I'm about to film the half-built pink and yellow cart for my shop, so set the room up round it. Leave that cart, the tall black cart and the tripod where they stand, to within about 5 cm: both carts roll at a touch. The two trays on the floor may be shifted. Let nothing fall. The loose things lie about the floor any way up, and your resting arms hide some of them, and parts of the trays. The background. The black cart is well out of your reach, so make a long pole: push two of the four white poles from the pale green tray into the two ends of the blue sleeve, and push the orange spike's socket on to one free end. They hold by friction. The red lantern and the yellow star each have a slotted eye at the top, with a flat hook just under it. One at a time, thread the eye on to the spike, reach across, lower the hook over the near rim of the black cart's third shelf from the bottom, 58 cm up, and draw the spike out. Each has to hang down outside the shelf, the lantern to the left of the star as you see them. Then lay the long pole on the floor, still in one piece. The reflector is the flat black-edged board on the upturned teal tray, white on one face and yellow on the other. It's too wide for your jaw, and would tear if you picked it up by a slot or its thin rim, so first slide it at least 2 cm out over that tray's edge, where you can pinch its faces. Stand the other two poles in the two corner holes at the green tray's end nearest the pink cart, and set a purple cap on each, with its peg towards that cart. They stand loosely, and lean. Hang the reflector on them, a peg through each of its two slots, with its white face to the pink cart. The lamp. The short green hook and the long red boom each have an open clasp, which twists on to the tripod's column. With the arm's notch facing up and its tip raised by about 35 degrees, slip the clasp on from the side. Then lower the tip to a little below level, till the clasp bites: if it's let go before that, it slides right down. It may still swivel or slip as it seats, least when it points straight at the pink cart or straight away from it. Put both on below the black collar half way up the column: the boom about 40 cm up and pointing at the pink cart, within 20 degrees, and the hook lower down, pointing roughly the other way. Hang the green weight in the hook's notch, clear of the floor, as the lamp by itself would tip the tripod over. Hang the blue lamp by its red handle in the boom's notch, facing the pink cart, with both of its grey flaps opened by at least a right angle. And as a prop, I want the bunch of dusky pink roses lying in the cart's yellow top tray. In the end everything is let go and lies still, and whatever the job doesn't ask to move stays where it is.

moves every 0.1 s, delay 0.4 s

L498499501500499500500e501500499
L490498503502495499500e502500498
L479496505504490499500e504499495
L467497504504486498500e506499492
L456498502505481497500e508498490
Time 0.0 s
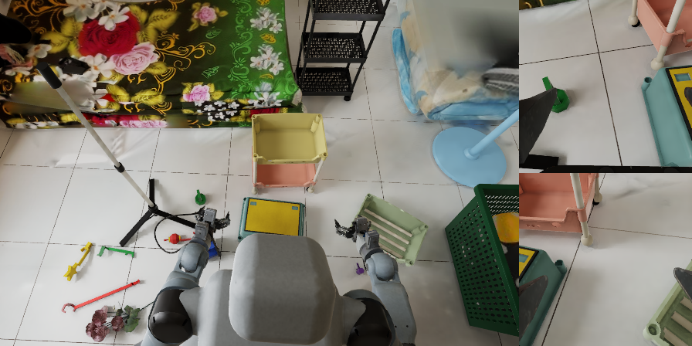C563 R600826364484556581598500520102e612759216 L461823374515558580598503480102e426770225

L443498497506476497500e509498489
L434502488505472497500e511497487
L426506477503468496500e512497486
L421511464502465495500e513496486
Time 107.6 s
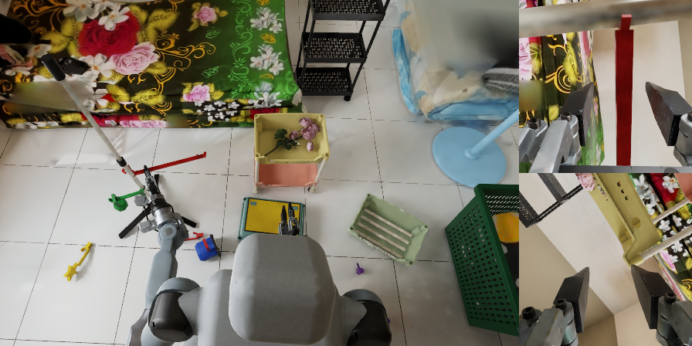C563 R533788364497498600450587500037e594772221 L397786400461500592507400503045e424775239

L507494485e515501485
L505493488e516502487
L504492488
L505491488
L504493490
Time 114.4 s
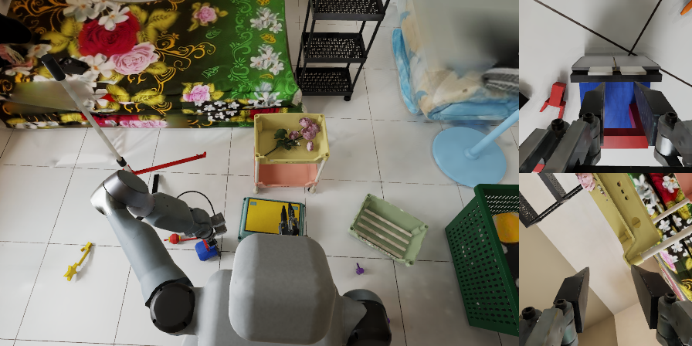C563 R533788364497498600450587500037e594772221 L456861347504600502543500410025e411703337

L512500506500500500514e518496510
L509499507501500500514
L506500506501500500525
L507500505500500500518
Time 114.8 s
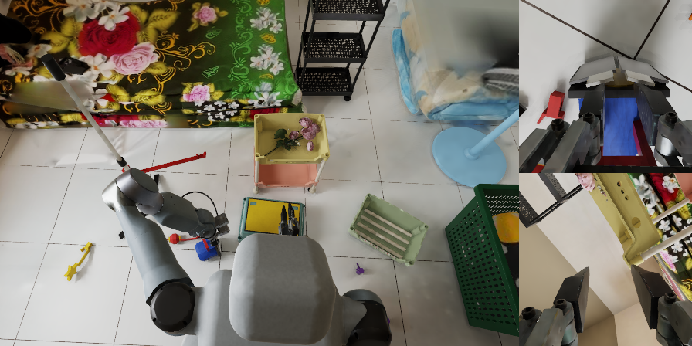C563 R533788364497498600450587500037e594772221 L460862348504600501543500410025e415705340

L508501505500500500528e514498507
L507502504500500500520e515498507
L503503502500501500527
L500504502500500500518
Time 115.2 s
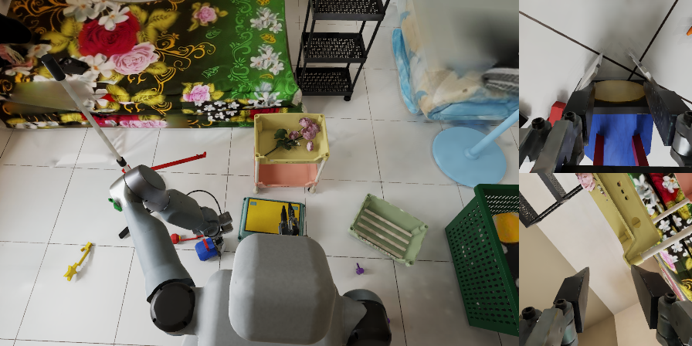C563 R533788364497498600450587500037e594772221 L463862350503600502543501410050e420705342

L499504501500500500522
L499505499500500501514e510500504
L500503499500500500508e510499504
hold
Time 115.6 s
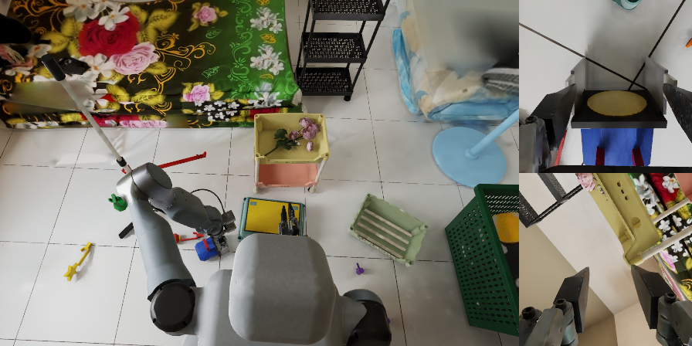C563 R533788364497498600450587500037e594772221 L465863352504600502543501410084e424705344

L493481498
L491462496500500499500
L482463492502500496500
L476476486503500494500
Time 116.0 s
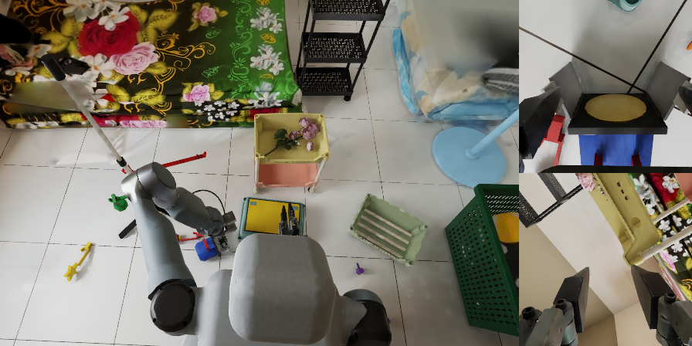C563 R533788364497498600450587500037e594772221 L465863351504600503543501410095e423702344

L472486481501499494500
L483491487500500496500
L486492492501500497500
L488492492501500497500
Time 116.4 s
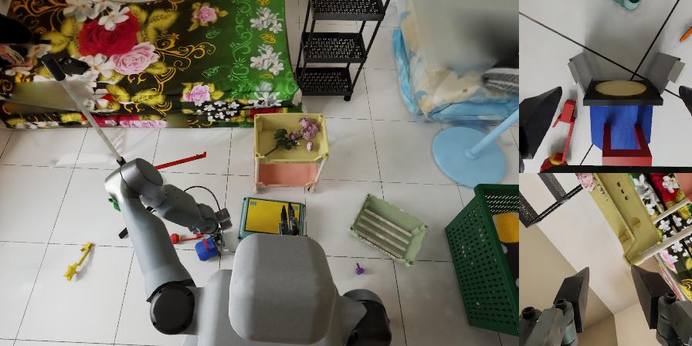C563 R533788364497498600450587500037e594772221 L458851349510599506543501410095e415694340

L485493490500499498500
L490494492501500498500
L492495494
L493496494500500498500
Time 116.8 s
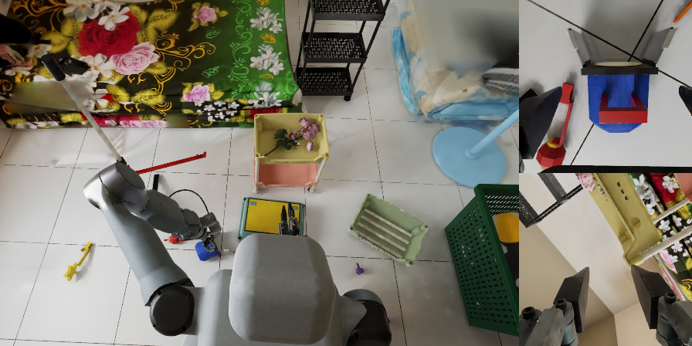C563 R533788364497498600450587500037e594772221 L452849346514599508543501410095e408690335

L494496496
L492497495500500499500
L494497495501500498500
L495497495
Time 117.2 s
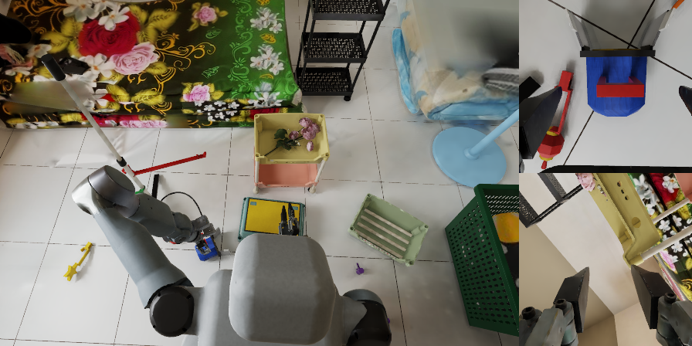C563 R533788364497498600450587500037e594772221 L449847344517598509543501410095e404688331

L497499496
L499499498
hold
L500500498
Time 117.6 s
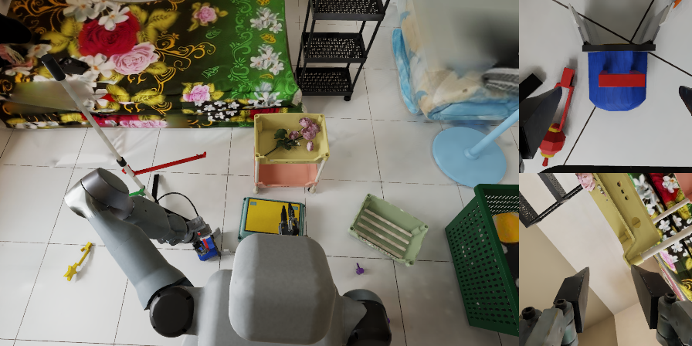C563 R533788364497498600450587500037e594772221 L447846343519598510543501410095e401687329

L501500498
L500500498
hold
hold
L500500498
L500500498
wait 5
L502507501500500500475
L504513501500501500475
L504515503500501500482
L503512504
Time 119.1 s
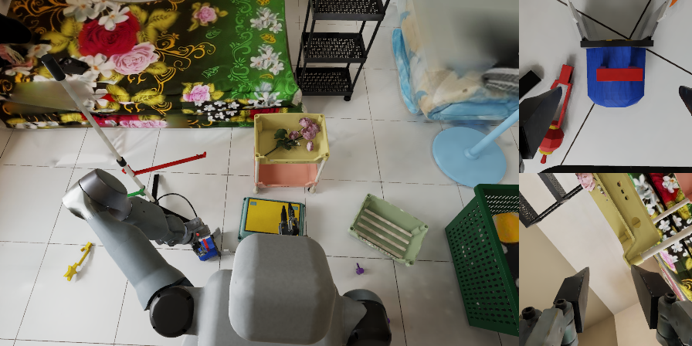C563 R533788364497498600450587500037e594772221 L447846342519598510543501410092e401688329

L502510504
L502508504
L502508504
L502508504
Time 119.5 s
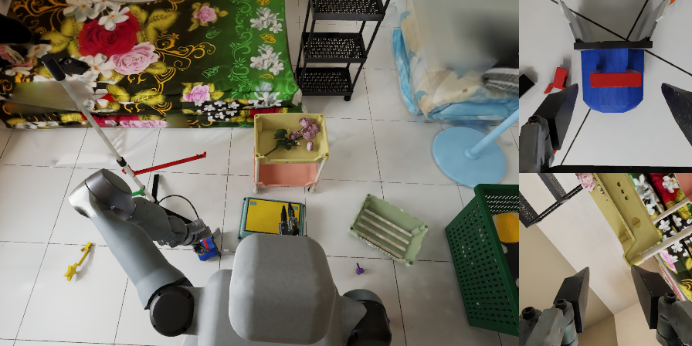C563 R533788364497498600450587500037e594772221 L448851342520598509542500409071e403691331

L502508504
L501506504
L501503504500500500460
L500501503500500501460
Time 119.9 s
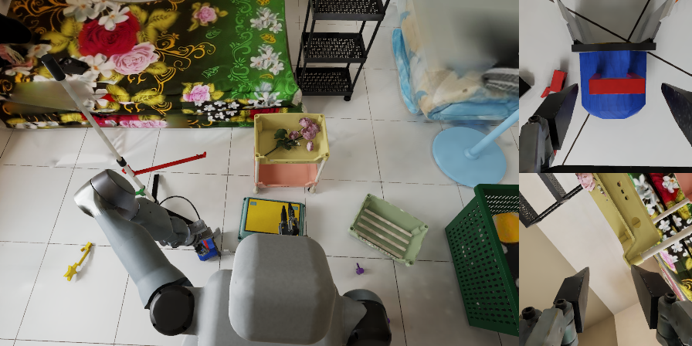C563 R533788364497498600450587500037e594772221 L448853342520598509542500409071e404694332

L501500503501500500460
L501500502501499500460
L501500502500499500460
L501500501500500500460
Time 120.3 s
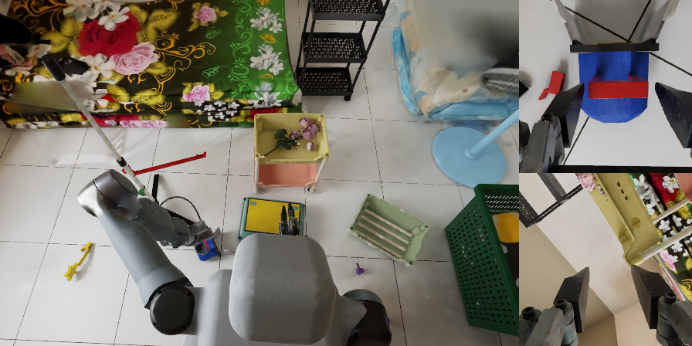C563 R533788364497498600450587500037e594772221 L449855343519598509542500409044e404695333

hold
hold
hold
hold
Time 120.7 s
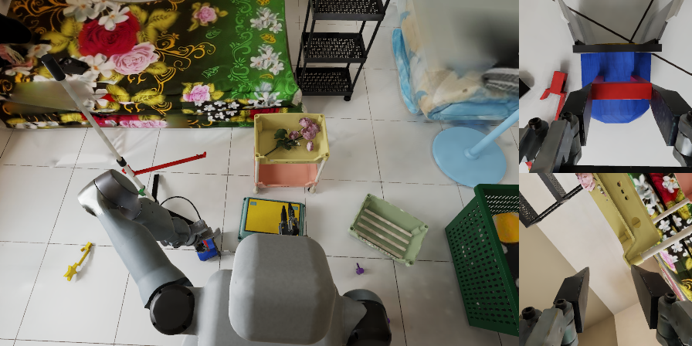C563 R533788364497498600450587500037e594772221 L448855343519598509543500410044e404694332

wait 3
L501480502
L501460502
L505451511
L508452517500501499490
L510458528501502499490
L511463536501502499490
L511466539501503500490
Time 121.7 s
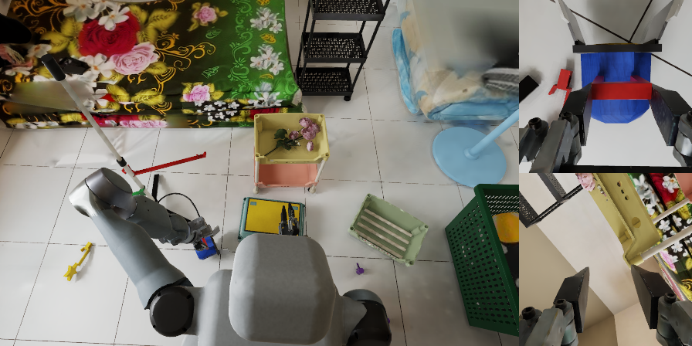C563 R533788364497498600450587500037e594772221 L449843344518598509542500409044e403686330

L512465543502503500490
L512465544502502500490
L512465543502502499490
L512465543502503499490e508484498
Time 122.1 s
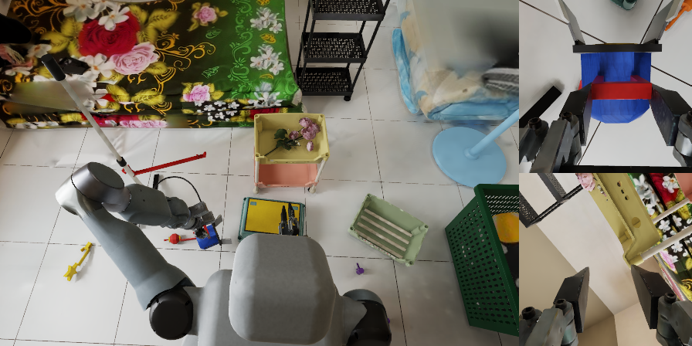C563 R533788364497498600450587500037e594772221 L453829355519598507539499408044e404673327

L511464543502503500490
L512464544502502500490
L512464545502502499490
L512464544502502499490
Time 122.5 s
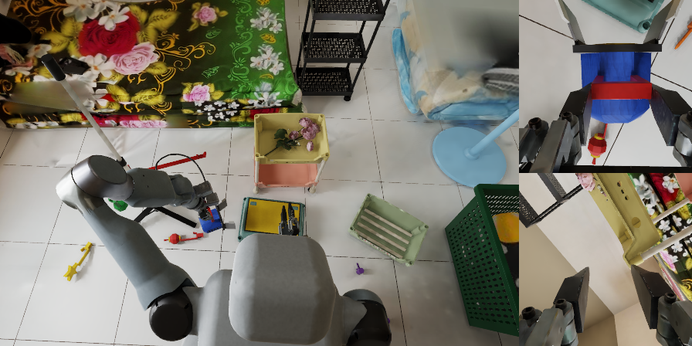C563 R533788364497498600450587500037e594772221 L457816369520598506535499406044e409666328

L511464544502502500490
L512463544502503499490
L512463545502503499490
L507467544
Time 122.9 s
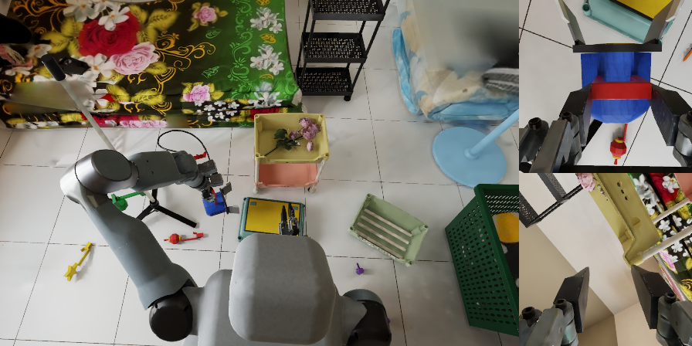C563 R533788364497498600450587500037e594772221 L462802386520598506530499405044e415660329

L504471542
L495481535
L490488530
L487492526501498500490
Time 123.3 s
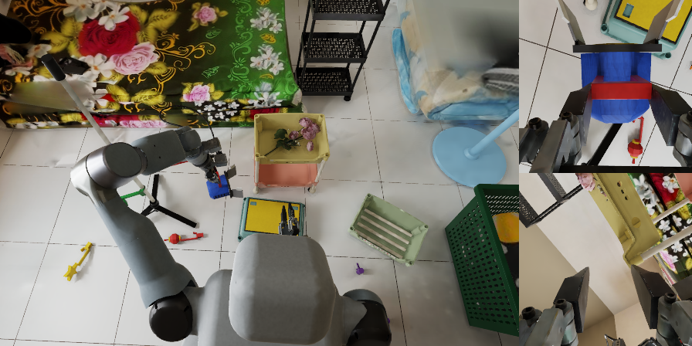C563 R533788364497498600450587500037e594772221 L466791399521598505527499404044e420658331

L488493524501497500490
L492494516
L493494513
L493494512501498500490
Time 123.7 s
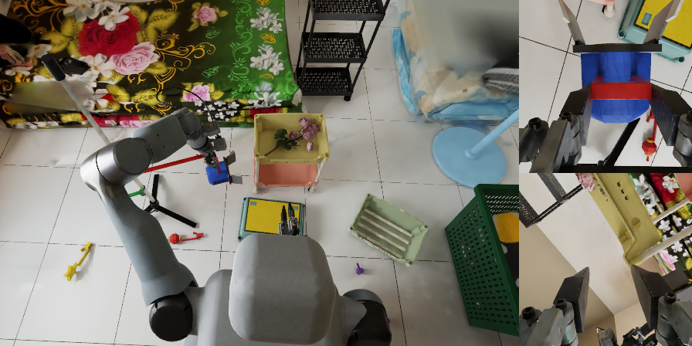C563 R533788364497498600450587500037e594772221 L463786409521598506527500404044e423659333

L492495513
L494496509
L496496507
L495496508
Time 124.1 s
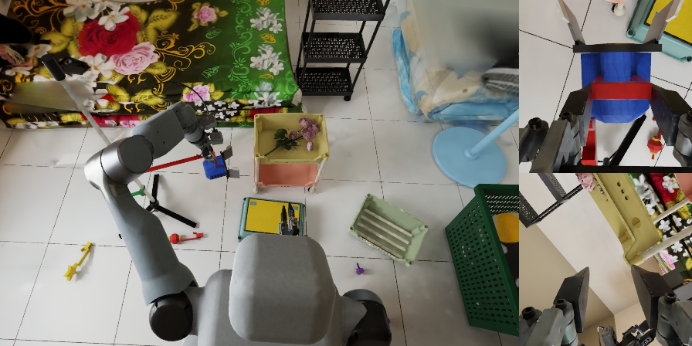C563 R533788364497498600450587500037e594772221 L460785414521598507529500404044e424660335

L494495509501499499490
L494495509
L494496509500498500490
L495496508
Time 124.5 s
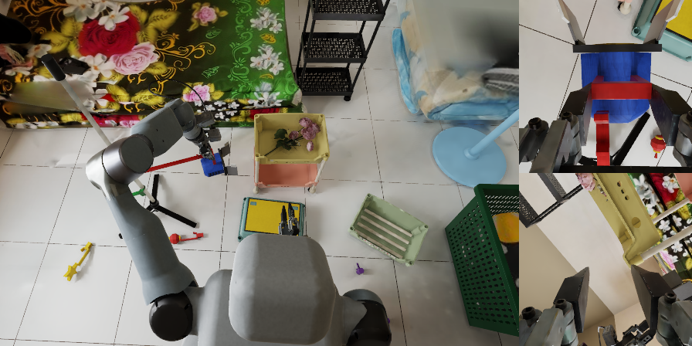C563 R533788364497498600450587500037e594772221 L459784416521598507530500405044e424661335

L498497505
L500497503
L500497502
L500497502
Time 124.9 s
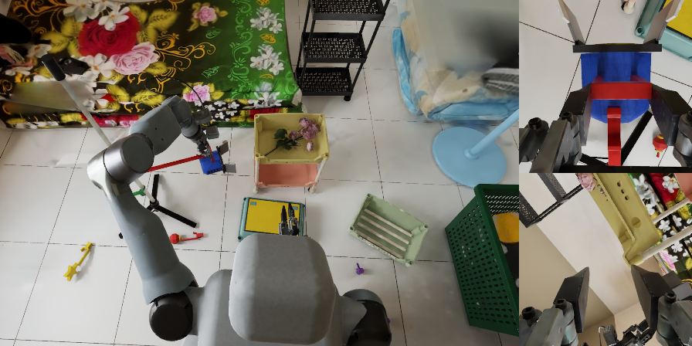C563 R533788364497498600450587500037e594772221 L457783419521598507531500405044e425662336

L500497502
L500497502
L500497502
L500498502
L499498502
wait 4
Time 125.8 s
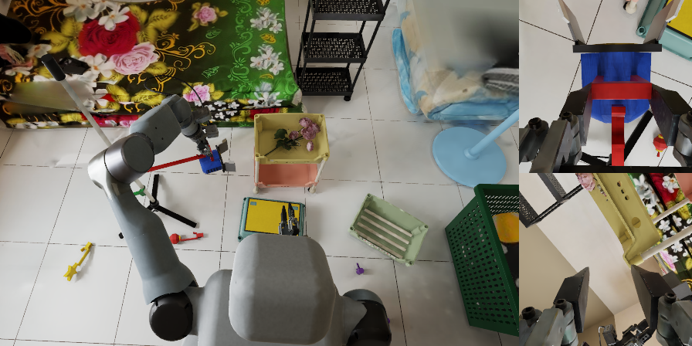C563 R533788364497498600450587500037e594772221 L456783419521598508532500405044e424662335

L496499499
L492499498500499499490
L487500495
L485501493
L490500495
L492501496
L492502496
L491502495
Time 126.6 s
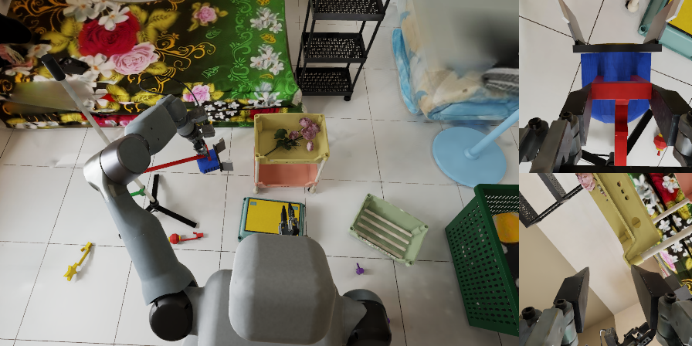C563 R533788364497498600450587500037e594772221 L452782418522597508533500406044e422662334

L493502496
L497504497
L499507498
L499509498
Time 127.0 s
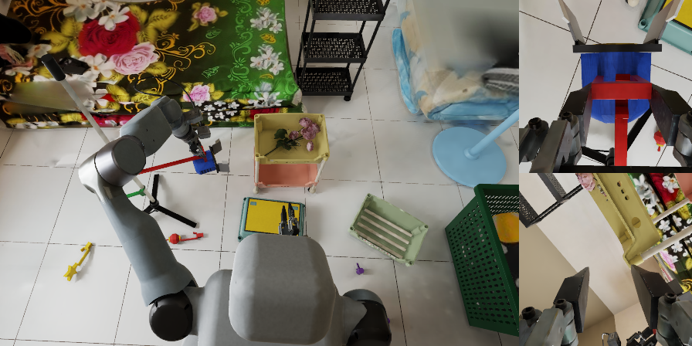C563 R533788364497498600450587500037e594772221 L448783417521597508533500406044e420661333

L499508498
L499505499
L499503499
L500502499
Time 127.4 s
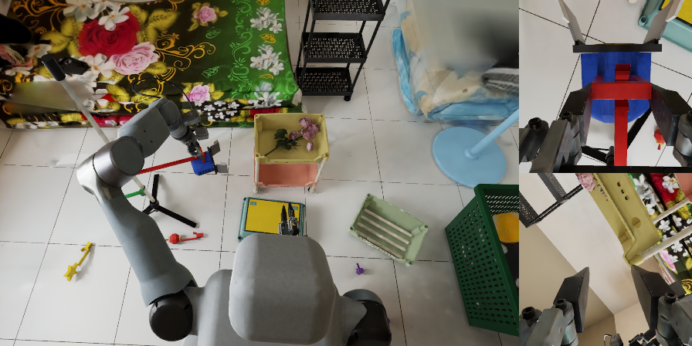C563 R533788364497498600450587500037e594772221 L448784416522597508533500406044e420662333

hold
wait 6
L500503500
L500505500
L500506500
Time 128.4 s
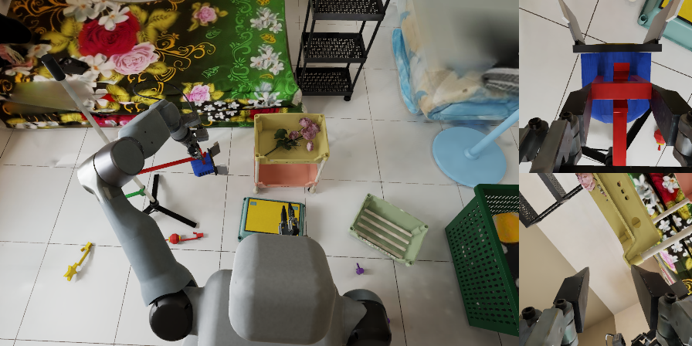C563 R533788364497498600450587500037e594772221 L448785416522597508533500406044e420663334

L500505501
L500505501
L500506501
L500508500
L500500500
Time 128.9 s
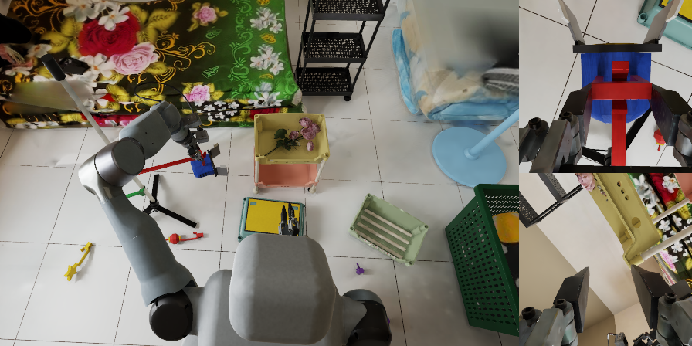C563 R533788364497498600450587500037e594772221 L448787416521597507533500406044e420663334

L500500500
hold
L499501499
hold
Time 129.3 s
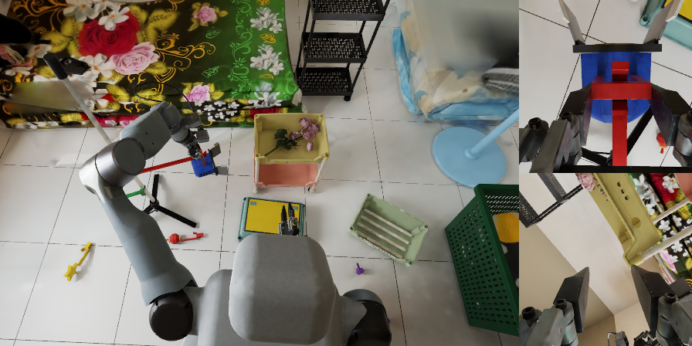C563 R533788364497498600450587500037e594772221 L448788417522597508533501406044e420664334

L500502498
L500502499500500500530
L499501499500500500530
L500501498500500500527
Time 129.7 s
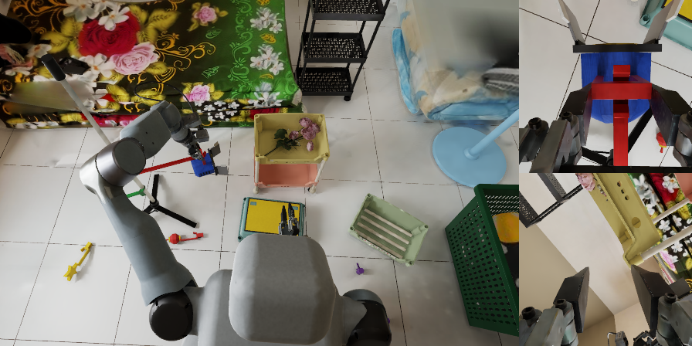C563 R533788364497498600450587500037e594772221 L448787417522597508533501406044e420664334

L500502498500500500510
L499503497
L499502497
L499502498
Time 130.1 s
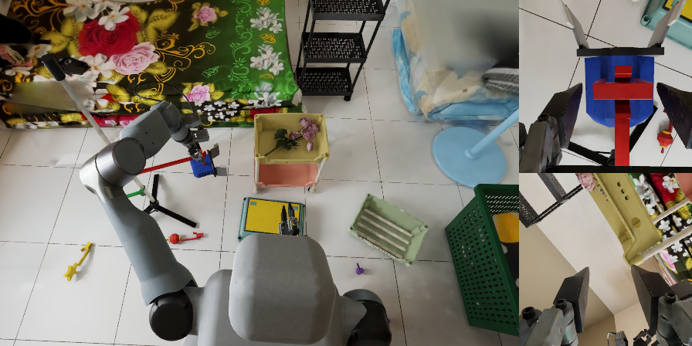C563 R533788364497498600450587500037e594772221 L448787417522597509533501406072e420664334

L499502498
L495485497
L491468495
L489458497
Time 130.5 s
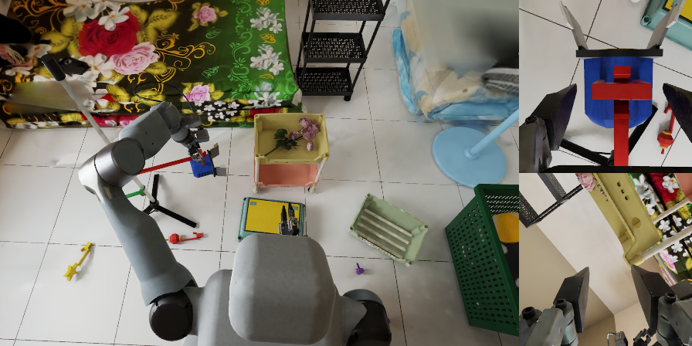C563 R533788364497498600450587500037e594772221 L448787417522597509533501406073e419663333

L490458496
L493476496
L496493498
L498504495
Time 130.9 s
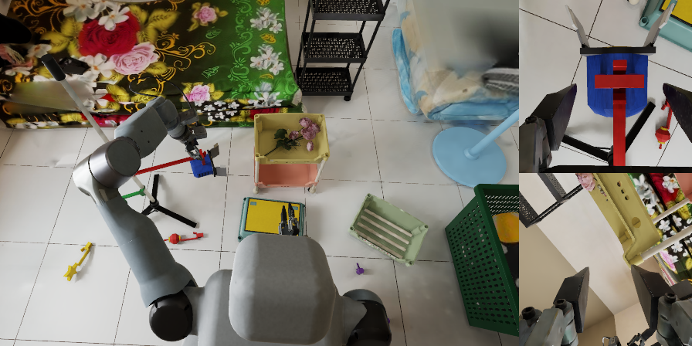C563 R533788364497498600450587500037e594772221 L446774416522597509533501405073e418658330

L498504496
L498504496
L498503497
L498503497
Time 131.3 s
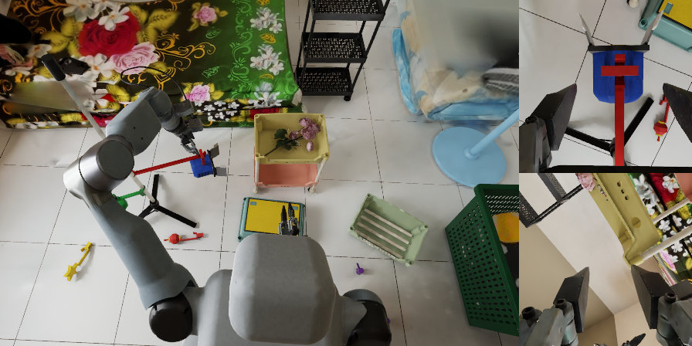C563 R533788364497498600450587500037e594772221 L445769417522597510533502406073e417655327

L497503497
L497504497
L498504497
L498503497
L498503497
L498503497
L498503497
L498503497
L498503498
L499502498
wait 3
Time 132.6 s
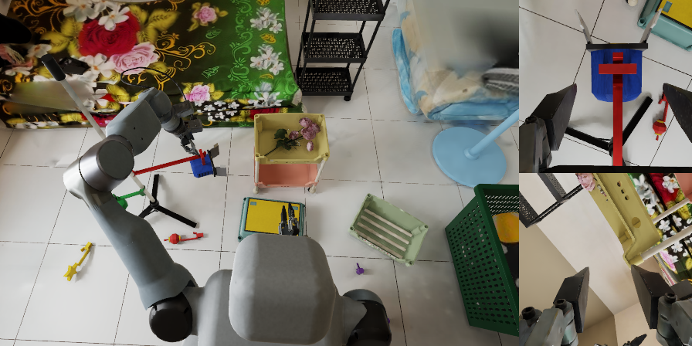C563 R533788364497498600450587500037e594772221 L445770416522597509533501406073e417655327

hold
R501486499504493499492 L491502492505494500476
R502472497508486499492 L482503485511488499476
R505472495509484497494 L481503475511487498483
R503479494508486497500 L488503475509489498500
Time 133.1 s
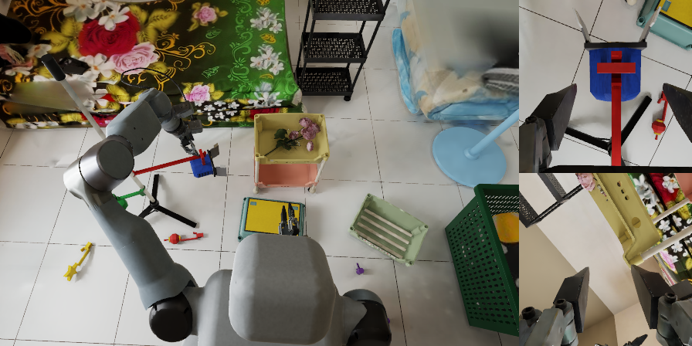C563 R533788364497498600450587500037e597771222 L445770416522597509533501406073e415654325

R502486495507490497500 L493501480508491498500
R501491496505492497500 L494501484506493498500
R499496496504493497500 L495501487504495499500
R500498496503495498500e509494501 L496501491503496499500
